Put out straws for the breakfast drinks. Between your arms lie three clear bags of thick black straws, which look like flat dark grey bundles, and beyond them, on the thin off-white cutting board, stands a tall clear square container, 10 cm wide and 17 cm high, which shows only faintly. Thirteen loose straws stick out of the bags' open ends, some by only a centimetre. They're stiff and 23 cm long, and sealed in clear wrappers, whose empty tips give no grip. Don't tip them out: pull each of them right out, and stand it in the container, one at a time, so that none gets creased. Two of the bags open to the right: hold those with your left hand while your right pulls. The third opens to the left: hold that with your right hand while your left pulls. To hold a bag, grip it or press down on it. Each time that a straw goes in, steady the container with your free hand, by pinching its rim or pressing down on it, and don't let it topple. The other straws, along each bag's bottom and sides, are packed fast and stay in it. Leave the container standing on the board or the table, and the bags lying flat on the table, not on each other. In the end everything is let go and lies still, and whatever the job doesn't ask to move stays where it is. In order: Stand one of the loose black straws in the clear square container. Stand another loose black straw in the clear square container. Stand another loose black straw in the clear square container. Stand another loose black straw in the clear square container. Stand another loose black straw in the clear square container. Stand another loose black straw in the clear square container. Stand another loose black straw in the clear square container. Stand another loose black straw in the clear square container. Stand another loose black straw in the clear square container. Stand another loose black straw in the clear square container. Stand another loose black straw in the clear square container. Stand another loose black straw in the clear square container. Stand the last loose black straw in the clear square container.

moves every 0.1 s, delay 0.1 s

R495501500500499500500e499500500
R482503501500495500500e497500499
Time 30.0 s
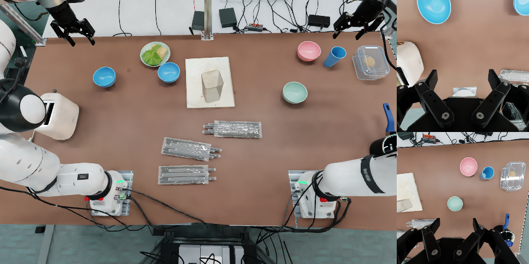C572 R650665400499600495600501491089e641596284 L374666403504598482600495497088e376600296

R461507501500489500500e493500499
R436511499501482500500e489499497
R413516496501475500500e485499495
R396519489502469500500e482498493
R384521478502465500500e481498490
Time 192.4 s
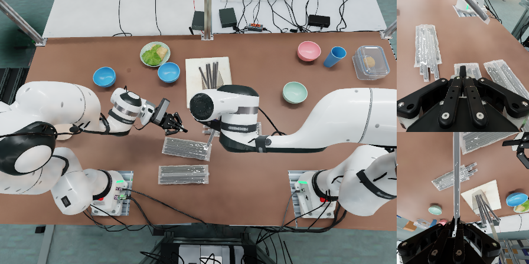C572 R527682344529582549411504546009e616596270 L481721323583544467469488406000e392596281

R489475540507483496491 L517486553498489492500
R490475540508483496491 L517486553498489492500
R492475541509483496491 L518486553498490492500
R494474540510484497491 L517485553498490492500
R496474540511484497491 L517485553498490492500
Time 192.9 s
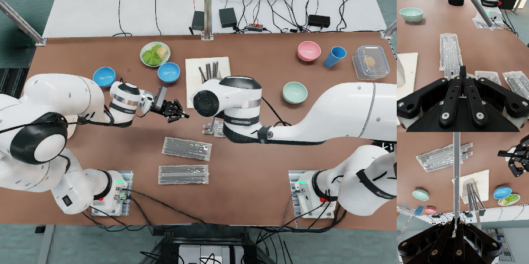C572 R522673359519573565404501527009e617596271 L484717341590538477480487403000e396598286

R499475540512484497491 L517485554498490492500
R503476539513484497491 L517485553498490492500
R506477539514484497491 L517485554498490492500
R509478538516485497491 L517485554498490492500
R510479538518486498491 L517485554499490492500
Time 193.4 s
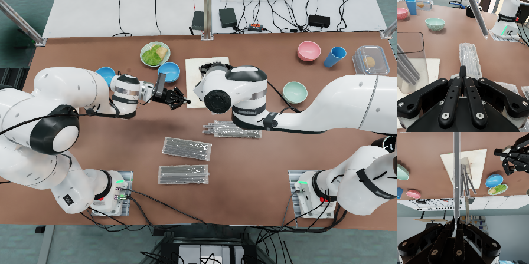C572 R518664377506559581400499508009e618596272 L487712358594531488492485401000e400601291

R512480538519487499491 L520486553499490492500
R512482537520488500491 L522487552499491492500
R514483537521490501491 L529489549499492493500
R515485535521491501491 L534491545500493493500
R512490524514494500491 L531494533500496494500
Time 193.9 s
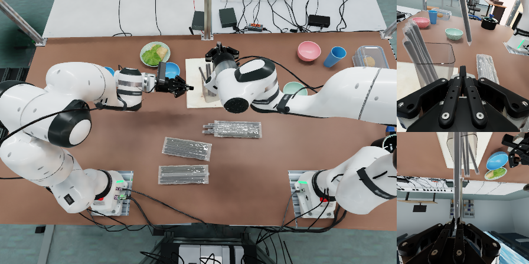C572 R519657393490532594400499490009e620596274 L491708375597525499503484401000e404605296

R510493519511496500491 L534497526501497494500
R506493515509497500491 L534498521501498495500
R505494515509497500491 L533497519501498495500
R506496514507498500491 L531496517501498495500
R507498511505500500491 L528496515501498496500
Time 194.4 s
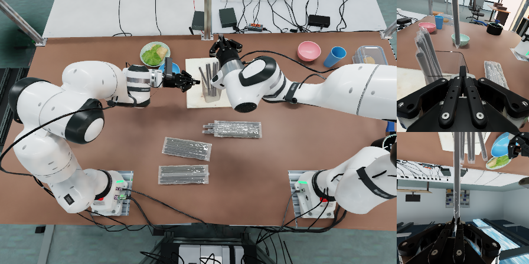C572 R520654400483517597402500483009e621596275 L499709383597522502505484401000e410609300

R507499508 L525497512501499496500
R506498505 L523497511501499496500
R506497504 L523497510501499496500
R507497504 L523497509501499496500
R507497504 L523497509501499497500
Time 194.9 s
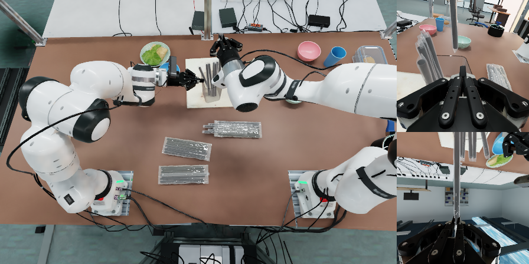C572 R521654401482515597402500482009e620596276 L504709385598521502505484401000e412612301

R506498503 L521496508501498497500
R504498502 L518496507501498497500
L515496506501498497500
L514496506501498497500
L513496506501498497500
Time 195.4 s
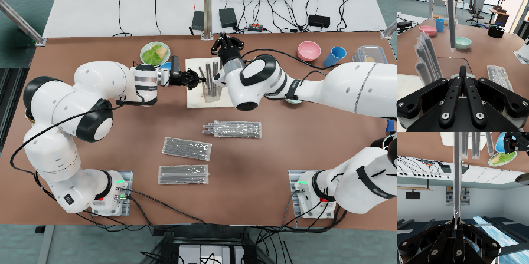C572 R522654402484514598401500483009e620596276 L506710386598520502505485401000e414613302

L513496505
L512497504
L508499502
L504500502
hold
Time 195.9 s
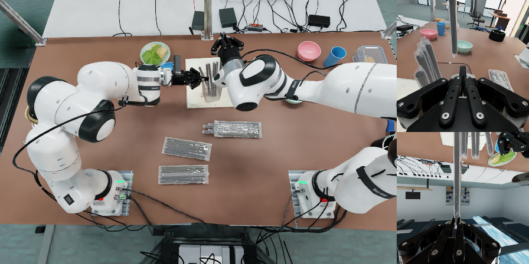C572 R522654402483514598401500483009e620596276 L509708387598518503506484401000e415614302

hold
L498500500
L498499500
L498499500
L498499499
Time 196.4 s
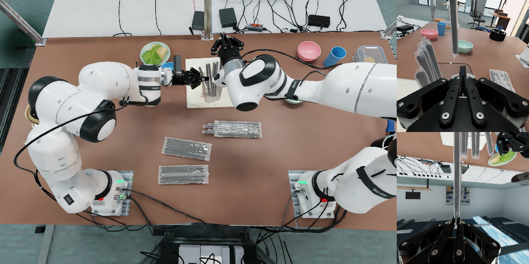C572 R522654402484514598401500483009e620596276 L510709387598518503506485401000e415614303

L498499499
L498499499
L498499499
L498499499
R494500497 L497506498499500501500
R488500496 L496514497498500502500
R479499494 L495521496497500503500
R473499494 L495526495497501503500
R471502496 L495528495497501503500
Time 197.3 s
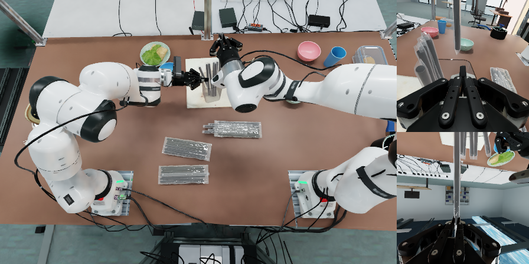C572 R520653400482513598402502482009e620596276 L509712387598519504507484401000e416615303

R471505499 L495528495497501503500
R475512502497502500491 L497519496497501502500
R480518504497502500491 L497515497498501502500
R484528506497502501491 L497515497498501502500
R488537506498503501491 L497516496498501502500
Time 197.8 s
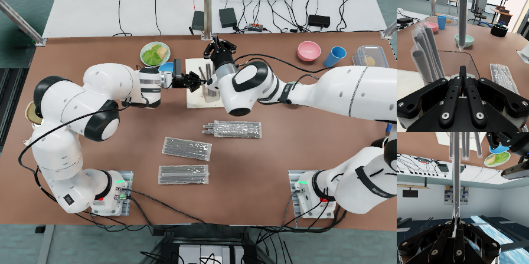C572 R514654398482513597402503481009e617597277 L508715386598521504507483402000e417616304

R489545506498502502491 L497515496498501502500
R488550505499502502491 L497515496498501502500
R489552503 L497515497498501502500
R490552502 L497515497498501502500
R490552501 L497515497498501502500
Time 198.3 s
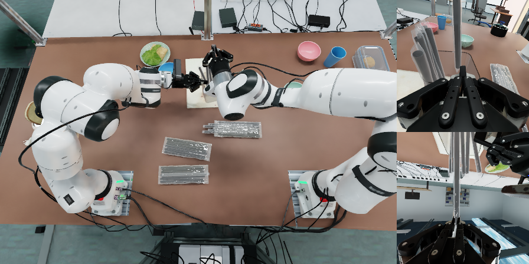C572 R514669399484515598401504483009e612601282 L508715386598521504507483402000e417616304

R491551501 L498515497498501502500
R491551501 L498515497498501502500
R492549501 L498515497498501502500
R492537501 L498515497498501502500
R492533501 L498515497498501502500
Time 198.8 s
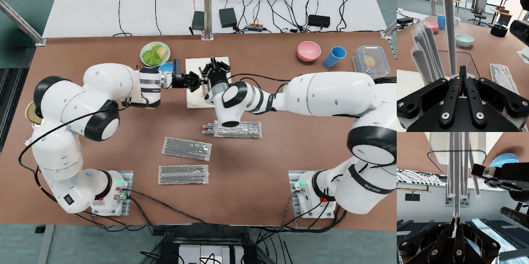C572 R513687399484515598401504484009e605605286 L508715386598521504507483402000e417616304

R492529502 L498515497498501502500
R492527502501499503492 L498515497498501502500
R492524502 L498515497498501502500
R492522502 L498515497498501502500
R493520502 L498515497498501502500
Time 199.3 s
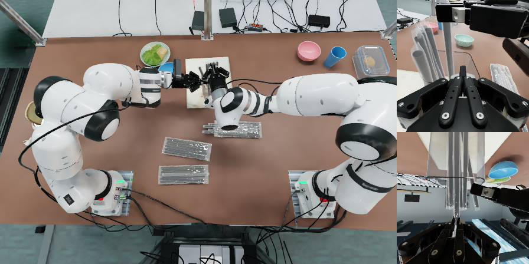C572 R513696399484515598401503483009e602608289 L508715386598521504507483402000e417616304

R492517502 L498515497498501502500
R492516502 L498515497498501502500
R492516502 L498515497498501502500
R492516502 L497515497498501502500
R492515502 L498515497498501502500
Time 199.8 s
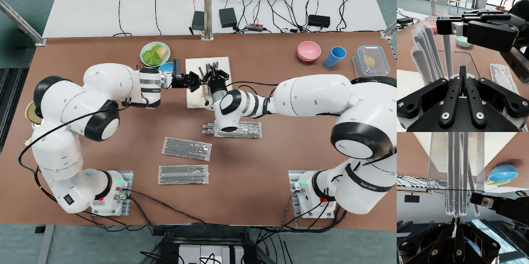C572 R513700399484515598401503483009e600610290 L508715386598521504507483402000e417616304

R491512502 L498515497498501502500
R491509503 L498515497498501503500
R491507503 L498515497498501503500
R491506503 L498515497498501503500
R491506503 L498515497498501503500
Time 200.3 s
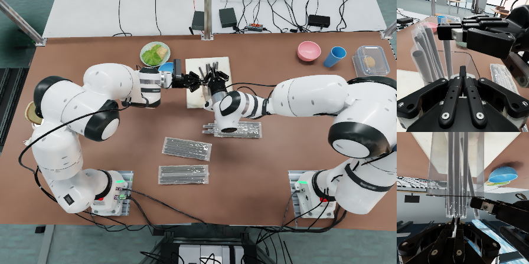C572 R514702398484515598401503483009e599611291 L508715386598520504507483402000e417616304

R491506503 L498515497498501503500
R492506504 L498515497498501503500
R494504504 L498515497498501503500
R496503503 L498515497498501503500
R499500502 L498515497498501503500
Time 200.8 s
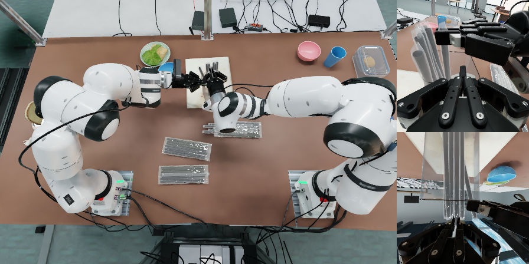C572 R511704399483514598401501483009e597612291 L508715386598520504507483402000e417616304

L498515497498501503500
R502498500 L498515497498501503500
R502498499 L498515497498501503500
R502499498 L498515497498501503500
R501499498 L498515497498501503500
R501499498 L498515497498501503500
R501499498 L498515497498501503500
R501499498 L498515497498501503500
R501499498 L498515497498501503500
R502499498499500500518 L498515497498501503500
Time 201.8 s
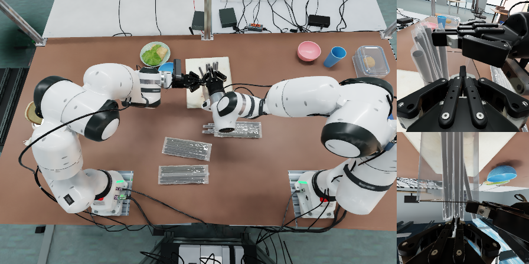C572 R511704400483514598401501483009e596613292 L508715386598520504507483402000e417616304

R502499497499500500518 L498515497498501503500
R502499496499500500518 L498515497498501503500
R502499494499500500508 L498515497498501503500
R505499484 L498515497498501503500
R507498474498501500500 L498515497498501503500
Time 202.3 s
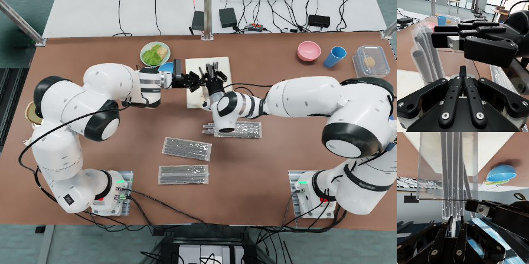C572 R511703399483513598402501483026e597612291 L508715386598520504507483402000e417616304

R510499464493503504500 L500503498499501501500
R514499457489506508500 L502491500501501500500
R517500454485508510500 L502478501502501498500
R518501452483509511500 L502465502503501496500
R518502453481509512500 L493463500503501496500
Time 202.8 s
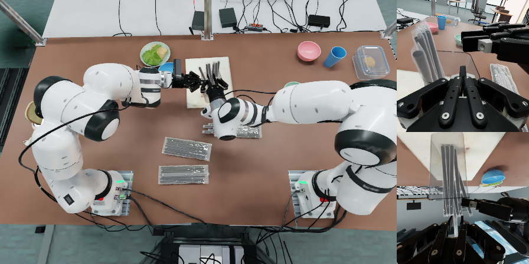C572 R512703387484522596401492486026e600608286 L508715386598520504507483402000e416616304

R518503453481509512500 L484464497503501496500
R518504453481509512500 L471472487503502498500
R517505453481510511500 L462480476502504499500
R516506453481510511500 L461485464502506500500
R514506453481510510500 L464487456501507501500
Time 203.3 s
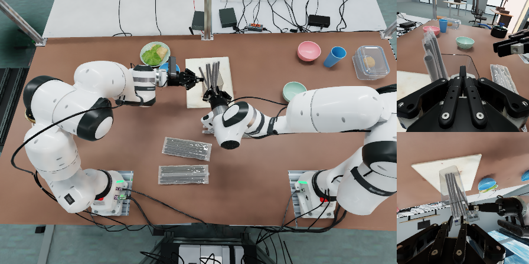C572 R515704370489541590403475499026e608601279 L501711386598520504507485401000e413613303

R513507453481511510500 L472489450501508502500
R512507453481511509500 L479490446502509502500
R511508452481511508500 L485491444502510502500
R510508452481510508500 L488493443502511503500
R510509453481510507500 L491494443502511503500
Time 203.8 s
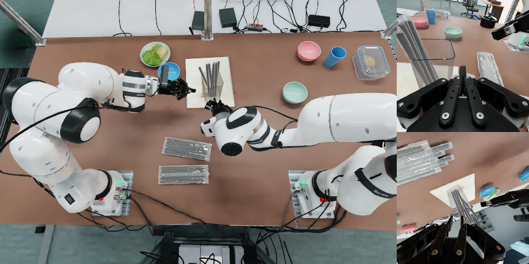C572 R518707353493560580409464519026e614597273 L492715372597525496499486401000e407607299

R509509453480510506500 L492494444502511504500
R508509453481511505500 L492495445502511504500
R507509453481511505500 L491496446502511505500
R505511453481511505500 L491497446502510505500
R504512453481511505500 L491497447502510505500
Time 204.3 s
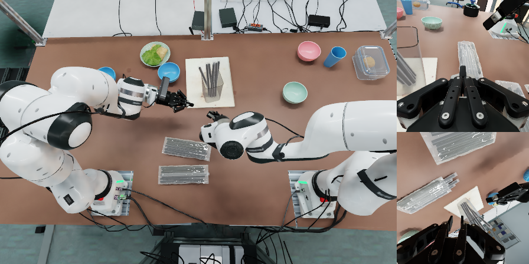C572 R520711336496577564417462541026e618596269 L489719354594531483487486402000e404604294

R503513454482511504500 L491497446503510505500
R502514454482512504500 L491497446503511505500
R501515454482512504500 L491497446503511505500
R500515454482513504500 L491497446503511505500
R499516454483514504500 L491497447503510505500
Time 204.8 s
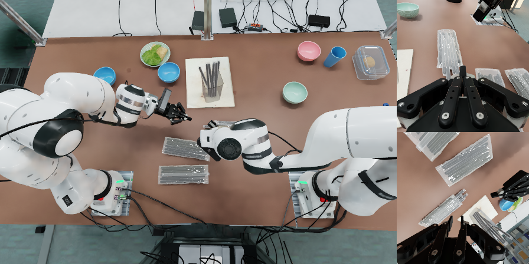C572 R520716320499589546428467561026e619595267 L486725336588539473476486404000e402601290

R497518454483515503500 L491497447502510504500
R495520454484516503500 L491497447502511504500
R493523455484517503500 L491497447502511504500
R491526455484518503500 L491498448503511505500
R490528456484518503500 L491498448503511505500
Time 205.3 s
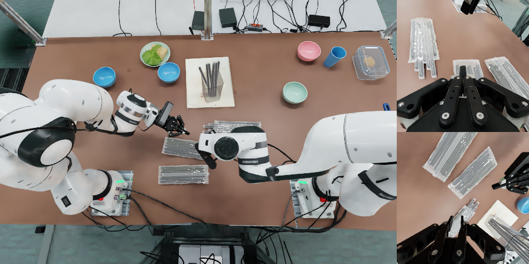C572 R519722305501596529443477579026e618595266 L483730319581545463466485407000e400599285

R487530457485519503500 L491498448503511504500
R485530457486519502500 L491498448503511504500
R483531458487520502500 L491498449503510504500
R481531458487521502500 L491498449503511504500
R478531459488521503500 L490498449503511504500
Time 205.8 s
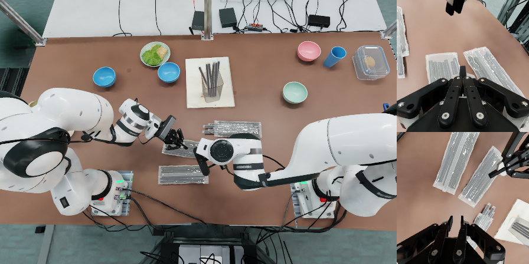C572 R517731291503599515463487592026e612597268 L480735301572552454457483412000e398597281

R476531461489522503500 L490498450503511504500
R475532462490522503500 L490499450503511504500
R475531464490521502500 L490499452502510504500
R479524472492516501500 L493495465502508503500
R482520479493512501500 L492497472501506503500
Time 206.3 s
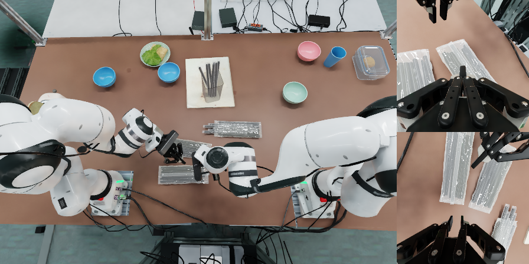C572 R513742279501600506488494599026e605601270 L476740284562558447447481417000e398596277

R484516484494509501500 L491498478501504503500
R486513486495508501500 L490500479500503504500
R487512488496507500500 L492500481500503504500
R488512489496505500500 L493500485499502503500
R489513491496504500500 L495499489499501503500
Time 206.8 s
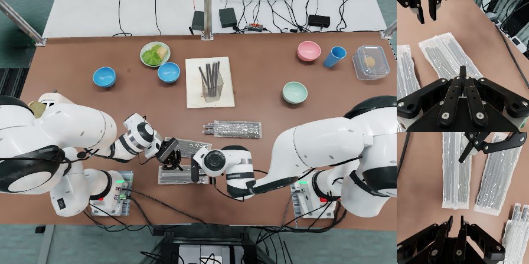C572 R510746275500600503497497600026e600603271 L473743277556561444444479420000e399596276

R489513493496503500500 L495500492499501503500
R490514495497503500500 L496501493499501503500
R490514495497503500500 L496503493499501504500
R490514495497503500500 L496504493499501504500
R490512496498502500500 L496504493499501504500
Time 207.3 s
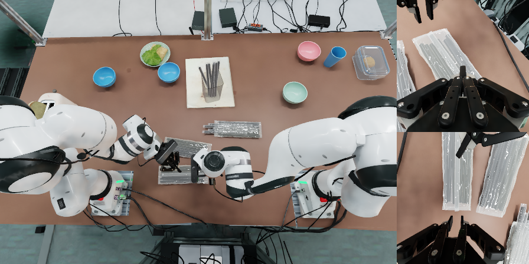C572 R510749274500600502498498600026e598605272 L471745275555562444444478420000e399597276

R490509496 L498501494499501503500
R490506497 L500499495
R490505497 L501497496
R490504497 L501497496
R492505498 L501496496
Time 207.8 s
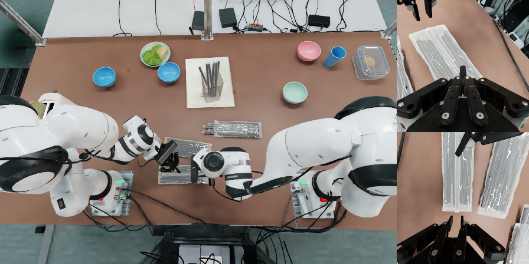C572 R509751274499600501499499600026e597606273 L469747275554563443444476421000e400597276

R495504498 L501496496
R498503499 L501496498
L502496500
L502495501
R501498499 L502495502
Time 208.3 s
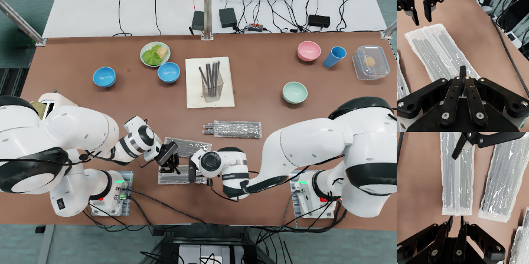C572 R507753274500600500500500600026e595607273 L469747273552563443444475421000e401597276

R502498499 L502496501
R502498499 L501496501
R502498499 L500498500
R502498500
R502498500
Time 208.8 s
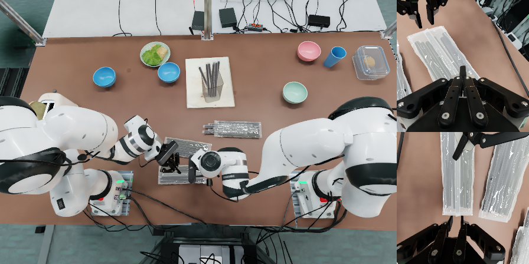C572 R507753273500600500500500600026e595607273 L470746274553563443444475421000e400597275

R502498500
R502498500
R502498500
R502498500
R502498500
R502498500
R502498500
R502499500
R502500500
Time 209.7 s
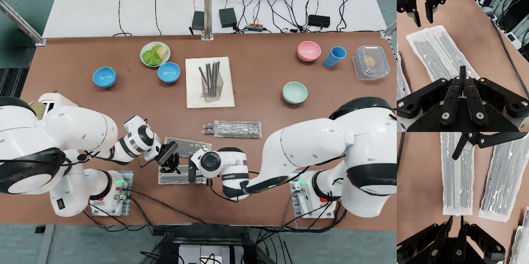C572 R507752273500600500500500600026e595607273 L470746274552563443444475421000e400597275

R502501500
R502501500
hold
hold
hold
hold
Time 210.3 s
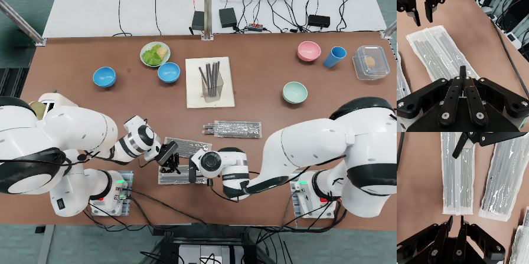C572 R508752273500600500500500600026e595607273 L470746273552563443444475421000e400597275

hold
R499509500 L496505499499499501500
R498518500 L492511497498499503500
R495526500 L490514497498499504500
R491532500 L489517497498500505500
R485530500 L490518498498500505500
R480526501 L491519498498500505500
R479518502 L491519498498500505500
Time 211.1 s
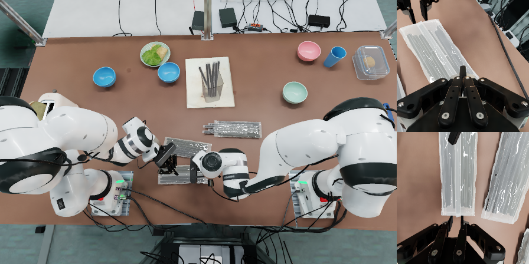C572 R509758273500600499500501600026e592609274 L466748272551564442445473421000e400597275

R480513503 L492519498497500505500
R484510503 L493518499498500504500
R487509503 L494516499498500504500
R489509503 L496513500498500503500
R490510503 L497513500498500503500
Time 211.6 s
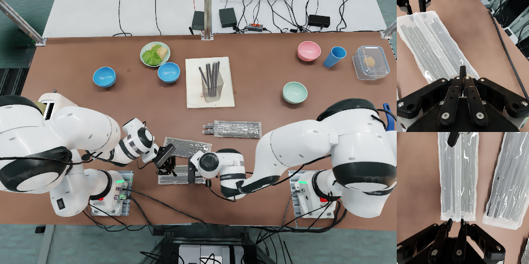C572 R506759272500600498500502600026e590611274 L464751271549565441445470422000e402598276

R492509503501500500474 L497513500498500503500
R494508502501501500474 L497513500498500503500
R496505501500501500474 L497513500498500503500
R498501501500501500491 L497513500498500503500
R501500500500500500491 L497512500498500503500
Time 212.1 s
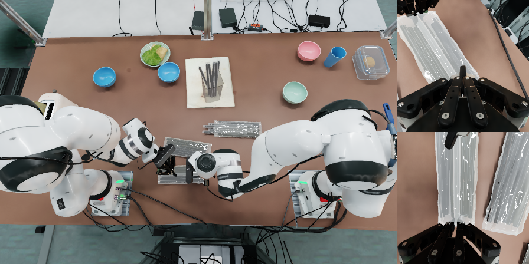C572 R504762273500600500500500600009e587613275 L464751271549565441446470422000e402598276

R501500500500500500491 L497512501499500503500
R505489498 L495512500
R508478495 L492512500
R519478496 L492512500
R529479496 L492512500
R543482497 L492512500
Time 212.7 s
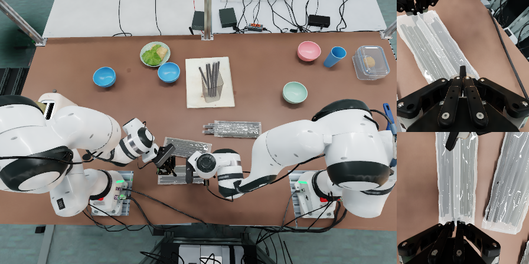C572 R504760273500600500500500600009e588612275 L464751271549565441446470422000e403598277

R554486498 L492512500
R559488499 L492512500
R562488499 L492512500
R562488501 L492512500
R561488502 L492512500
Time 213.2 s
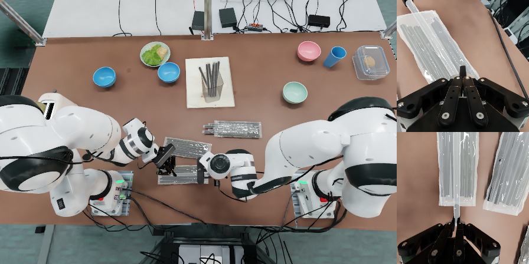C572 R518760273501600501500499600009e595607273 L464751271549565441446470422000e403598277

R560488505 L492512500
R560488508 L492512500
R560488507 L492512500
R559488505 L492512500
R558486504499497501491 L492512500
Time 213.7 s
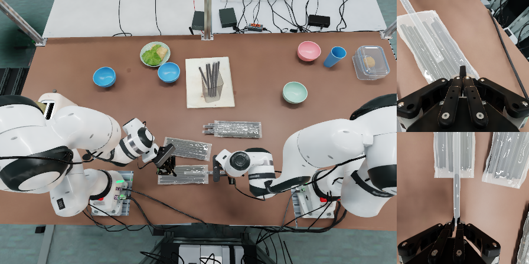C572 R536760275501600500500500600009e605601271 L464751271549565441446470422000e403598277

R558484505500495501491 L492512500
R556481513500493501491 L492512500
R554480521501491502491 L492512500
R541482519501493502491 L492512500
R535479521501495502491 L492512500
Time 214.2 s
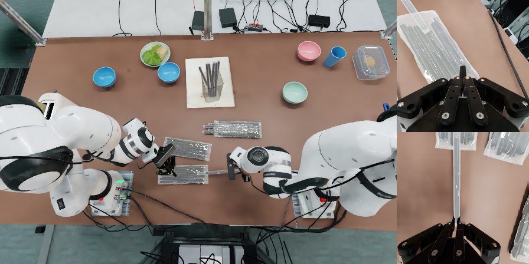C572 R553757278502600499493501600009e615596267 L464751271549565441446470422000e403598277

R531477521501495502491 L492512500
R526467515501496501491 L492512500
R522457509 L492512500
R515454505501497499491 L499502503500500500500
R510456504501495498491 L507491505501500497500
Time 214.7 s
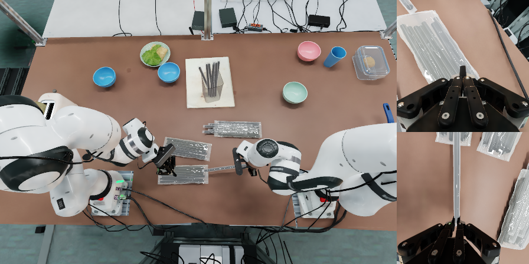C572 R558750283502600500488501599009e626594262 L464751271549565441446470422000e403598276

R504461506501493496491 L515479509503500493500
R498467510500492495491 L523468512504500490500
R493470513500491493491 L529457514505500487500
R496480511500493495491 L523462511504500489500
R491473524501489491491 L524457515504499487500
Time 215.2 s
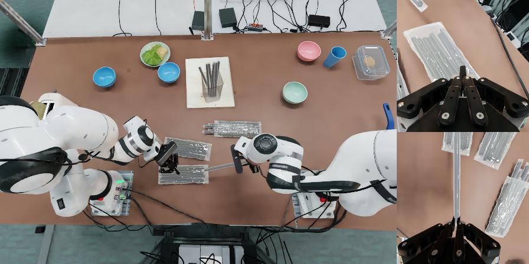C572 R556737286508600502481499598009e635592257 L469746274553563443444475421000e399597275

R487465537501485488491 L525454519504498486500
R484462543501483486491 L521459525503497487500
R480464542500484487491 L517464528502496489500
R481470538500485488491 L513471529501495490500
R488482526499489491491 L508479522501497493500
